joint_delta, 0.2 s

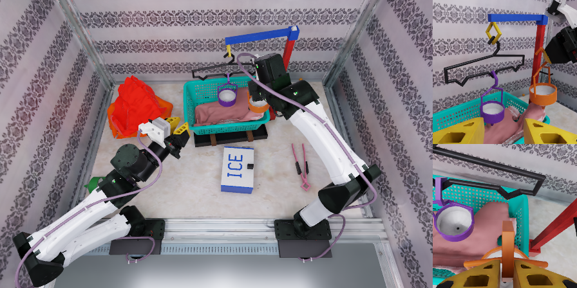R joints 32 90 105 -54 21 6, 391 -134 368, 81 7 -59, 18 -97 14, 7. L joints -47 40 38 8 -11 -2, 231 107 374, 81 -58 10, -58 -81 5, 26. Camera -164 -4 945, 50 2 -87, 0 -100 -2

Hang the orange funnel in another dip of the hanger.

R476520489599472545493 L500500500500500500499
